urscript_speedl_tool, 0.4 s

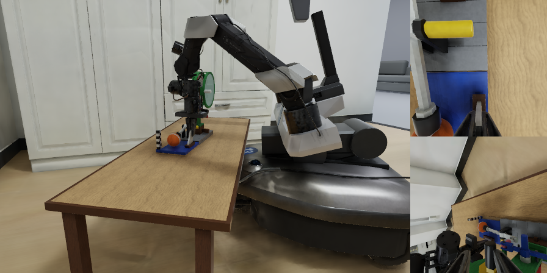R -99 46 1183, -24 65 -72, 23 76 61, 27. L -52 237 967, -1 100 0, 95 1 -31, 6. Camera 600, 0 25 97, 100 0 0

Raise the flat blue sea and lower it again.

speedl(in_tool([0.000, 0.000, 0.000, 0.00, 0.00, 0.00]), a=5) # right
rq_move(180) # right
speedl(in_tool([0.000, 0.000, -0.001, 0.00, 0.00, 0.00]), a=5) # left
rq_move(255) # left
